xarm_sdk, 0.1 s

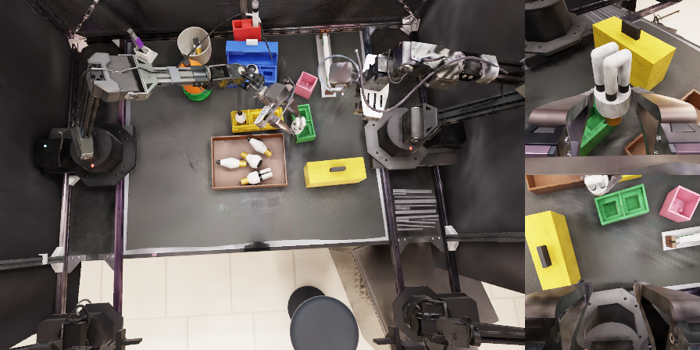R 32 -281 253, 2 15 -99, 99 -16 0, 40. L 31 -139 118, -55 -71 -44, -79 62 0, 36. Camera -287 -21 1020, 19 -1 -98, -6 -100 0
right.set_servo_cartesian([32.4, -281.3, 253.3, -179.7, -8.5, 80.8])
right.set_gripper_position(497)
left.set_servo_cartesian([30.8, -139.0, 118.2, -179.5, -63.9, -128.5])
left.set_gripper_position(453)

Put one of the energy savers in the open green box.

right.set_servo_cartesian([32.1, -281.3, 253.1, -179.7, -8.4, 80.7])
right.set_gripper_position(500)
left.set_servo_cartesian([42.2, -162.5, 128.0, -177.8, -68.6, -131.0])
left.set_gripper_position(0)
